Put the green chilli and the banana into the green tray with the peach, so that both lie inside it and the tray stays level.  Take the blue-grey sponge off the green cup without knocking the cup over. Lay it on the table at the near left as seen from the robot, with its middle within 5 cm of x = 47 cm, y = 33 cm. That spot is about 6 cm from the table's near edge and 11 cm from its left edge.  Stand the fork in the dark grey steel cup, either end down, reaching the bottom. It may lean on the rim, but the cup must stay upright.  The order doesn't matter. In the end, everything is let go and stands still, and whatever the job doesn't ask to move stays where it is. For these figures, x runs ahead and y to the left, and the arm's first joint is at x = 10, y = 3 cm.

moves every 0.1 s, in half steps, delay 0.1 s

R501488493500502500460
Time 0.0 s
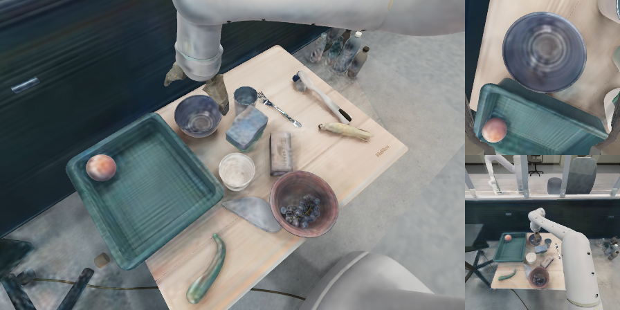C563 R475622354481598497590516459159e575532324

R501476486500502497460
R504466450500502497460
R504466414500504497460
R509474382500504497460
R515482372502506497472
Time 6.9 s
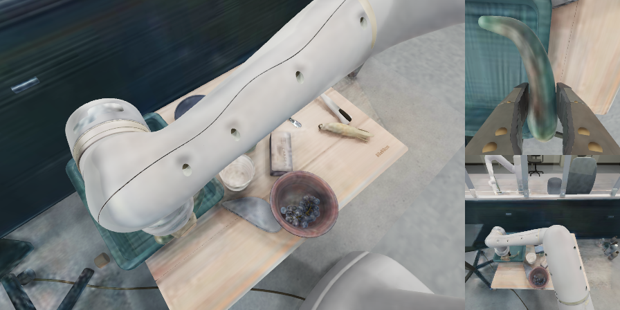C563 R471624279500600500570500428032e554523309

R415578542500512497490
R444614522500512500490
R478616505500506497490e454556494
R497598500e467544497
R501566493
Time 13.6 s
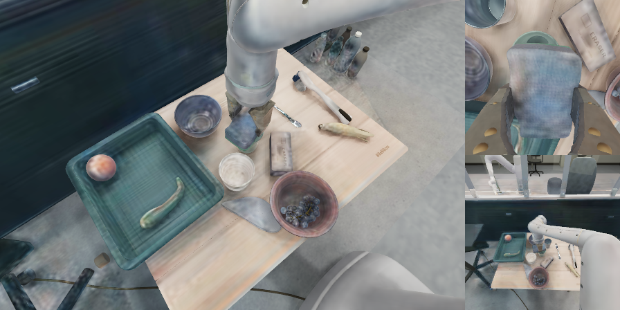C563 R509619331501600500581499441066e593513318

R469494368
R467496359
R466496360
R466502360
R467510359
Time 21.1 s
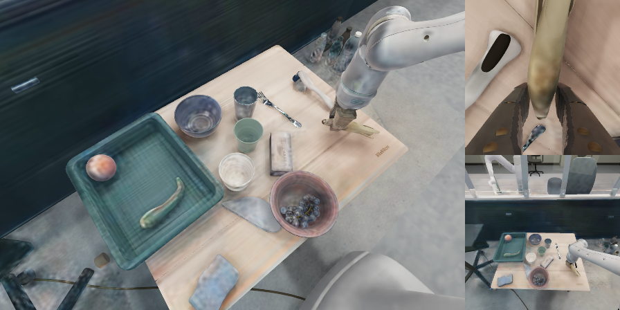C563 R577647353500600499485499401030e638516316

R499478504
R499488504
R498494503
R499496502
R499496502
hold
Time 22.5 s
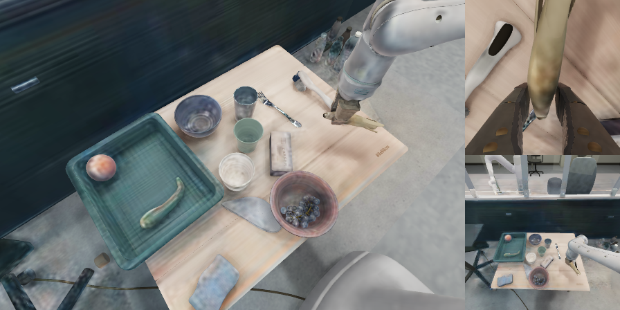C563 R573636351500600498488499401030e636511313

R391420464502480501490
R370442455502476501490
R362464452502474501490
R357486445500472500490
R356496444500472500490
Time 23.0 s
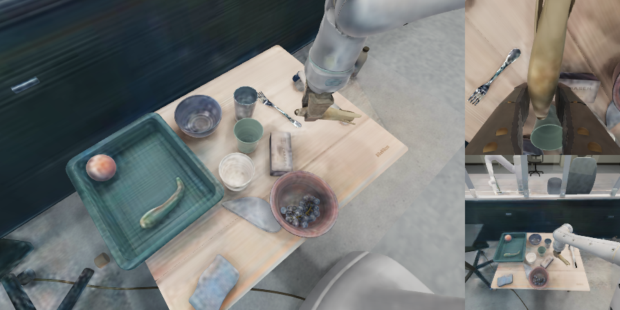C563 R546621342500600499505499400030e622506313

R355506441500472500490
R357508442500472500490
R356506440500470500490
R356508440500468500490
R359508439498470499490
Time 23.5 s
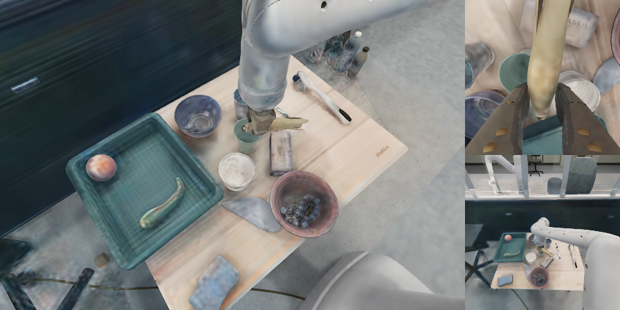C563 R511620330500600500528500404030e595511317

R359510439498470499490
R358510438500470500490
R359512436501470498490
R360510435501470498490
R359512434498472499490
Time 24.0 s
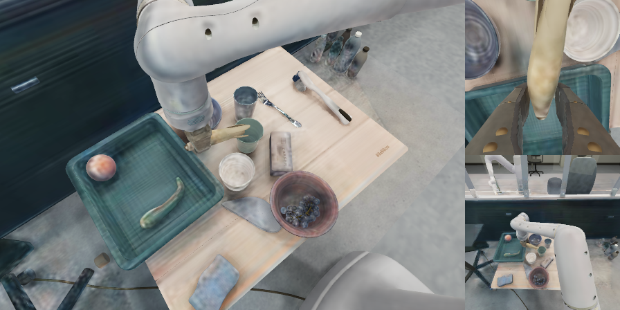C563 R478620318500600500550500413030e565520315

R359512434498472499490
R360516432500474500490
R368538431501474498490
R376562434500472497490e369566424
R415604450500476497490e400570443
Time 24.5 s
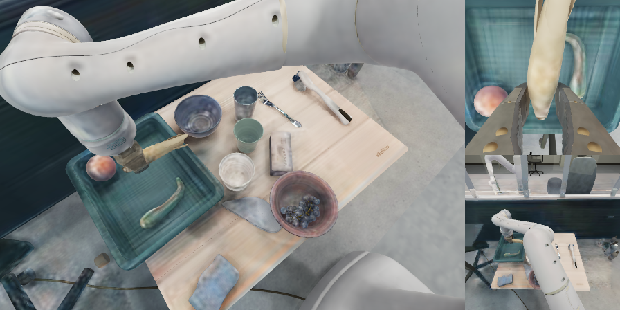C563 R444623307499600499568500427030e536532304

R449630462501480498490
R485622480501488496490
R499600494501494496490
R501568498
R501548498
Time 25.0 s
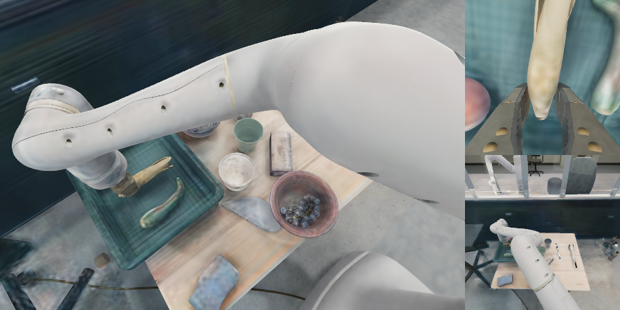C563 R435647301501600499576499435030e522546297

R500528500502500501524
R500518500502500501524
R502510501500500500520
R502506501
R502506501
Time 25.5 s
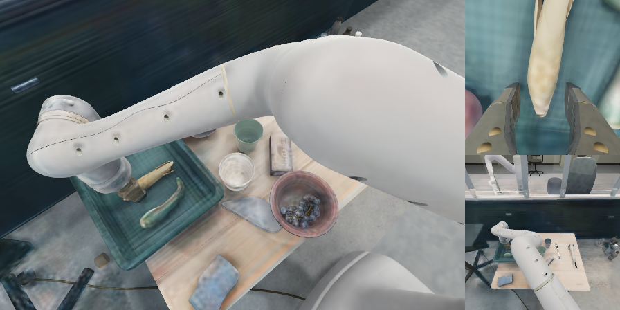C563 R434651301500600499576499435053e521549297

R501506498
R501506498
R500504500
hold
hold
hold
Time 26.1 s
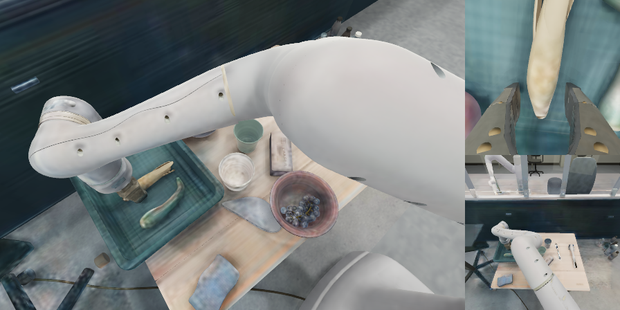C563 R435652301500600499576499435053e522548297

hold
R500486500
R500472500
R514438508502496501484
R530414516502490501484
R564406545502480504491
R590410564503472505500
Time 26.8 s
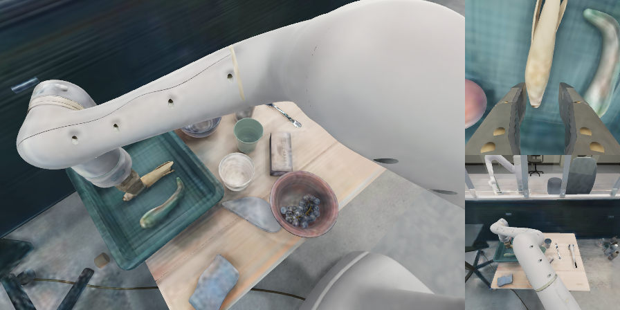C563 R439641302501600500581500441038e528541300

R610426583506466505500
R616438585507462508500
R625460587508460506500
R629474592509458505500
R630484591509456505500
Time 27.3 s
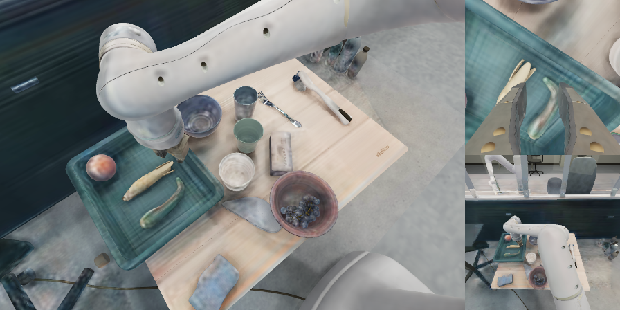C563 R466630319496600505597505476038e556523312

R630488588511454506500
R632488587512454504500
R635490587512454502500
R634490586512456502500
R634492586513456503500
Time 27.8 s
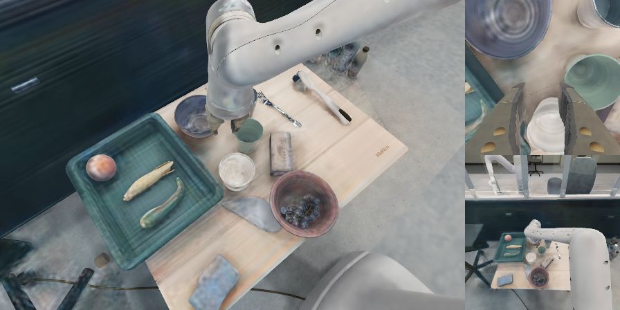C563 R497629339489599510597508525038e587514318

R634496586514458501500
R635502584514460498500
R631520579513464500500
R630536578511468499500
R614548565510476497500
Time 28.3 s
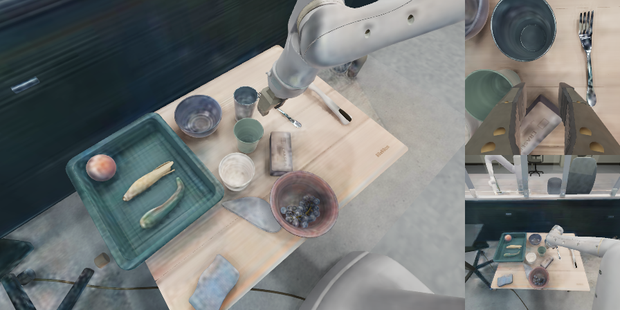C563 R526631358483597516578503563038e613510317

R595556550507482498500
R565544531501490498500
R543532519500496500500
R518514509
R510506503
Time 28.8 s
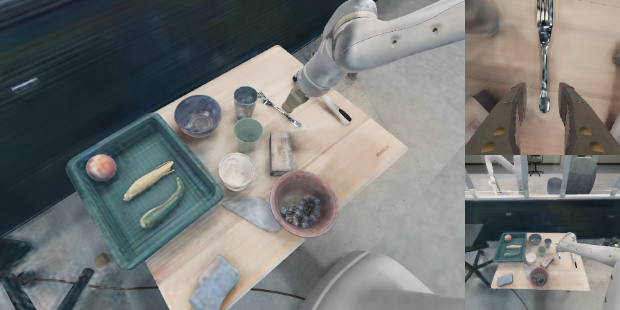C563 R542640367481597518568500573038e624514318

R504502501
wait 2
R500516503
R496530505
R491546505
R485556506498502499500
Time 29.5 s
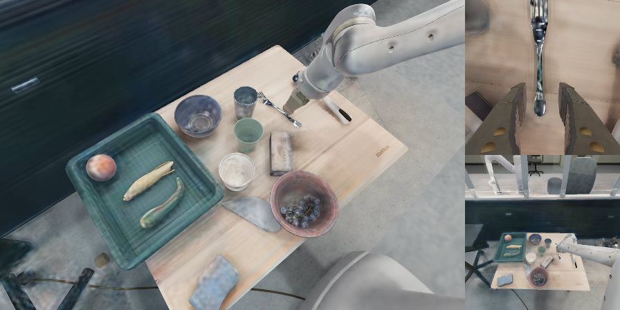C563 R543645369481596519569499573038e624516320

R488550503
R487538500
R492522501
R496514499
R496508499500500500477
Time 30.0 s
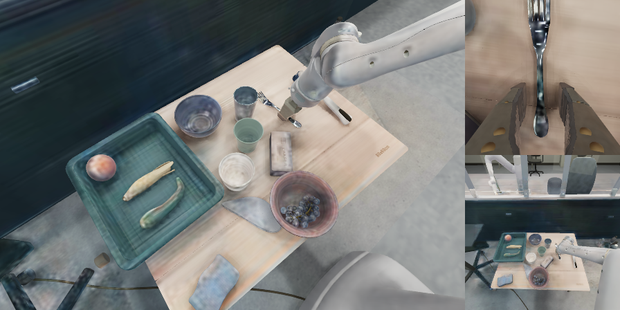C563 R541654370482597518569499572038e620522324

R496506499500500500477
R497504498500500500473
R498504496500500500484
R498504496500498500489
R498504496500498500489
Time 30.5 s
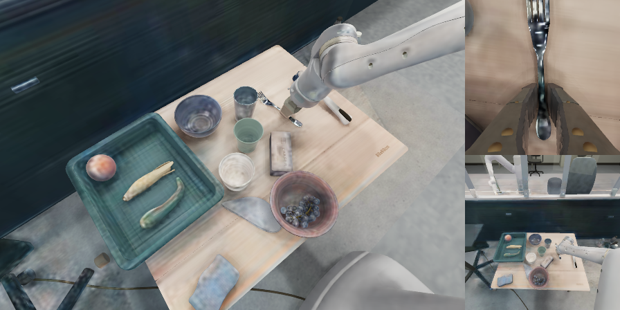C563 R541654370482597519570499572012e619522324

R498504496500500500489
R498492496
R498482496
R498458496
R496436502
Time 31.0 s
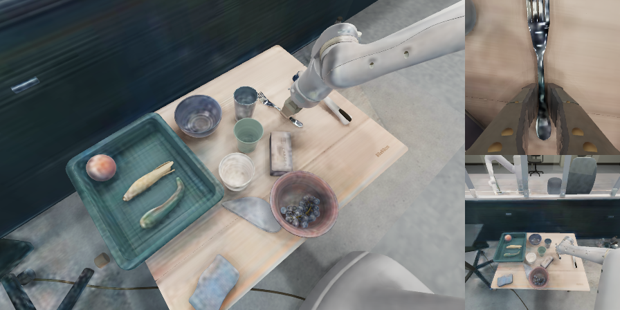C563 R541653369482597518569499572012e620521323

R498442506
R498456506
R499476504
R498488503
R499494502
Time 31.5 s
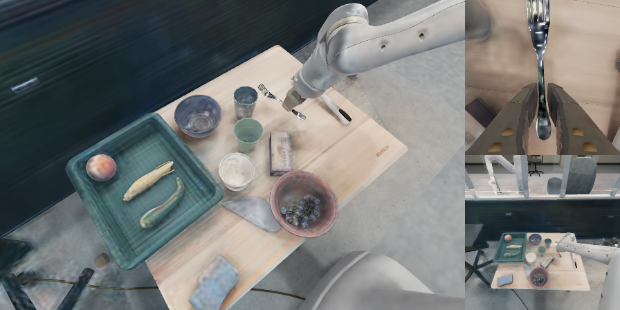C563 R541644369482597518569499572012e622516320

R499494502
R499494502
R499494502
R499494502
hold
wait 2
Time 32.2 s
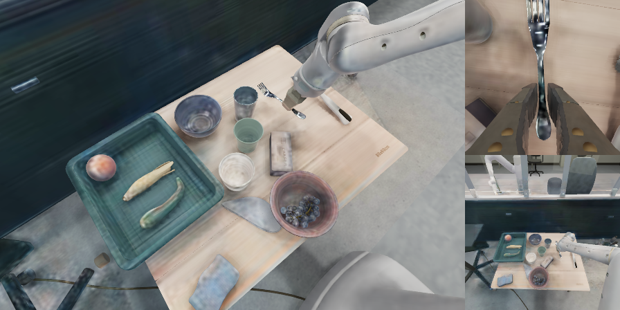C563 R541643370482597519569499572012e622516320

hold
R495492496496504505490
R492484491494510508490
R481464485488524518490
R470448476482536526490
R458430472471548533490
R448420466463556537490
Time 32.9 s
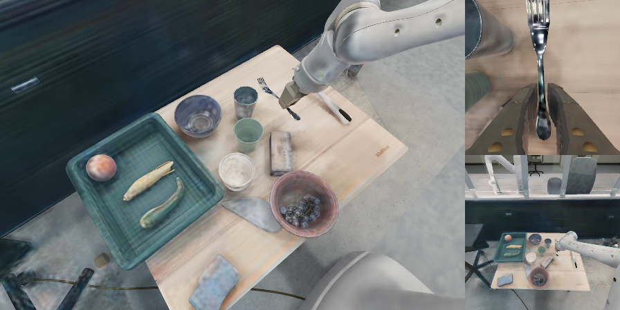C563 R535635364470595511582519554012e627514318

R444414474457558538490
R445416476451556535490
R449418487447556532490
R449422493442552531490
R456426504439550528490
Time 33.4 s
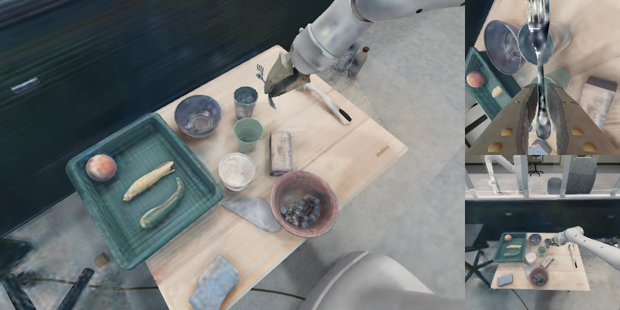C563 R520613357443582494582557491012e635515316

R461430510436548526490
R466438517431542522490
R468444521428538520490
R473462524425536517490
R474474523424532516490
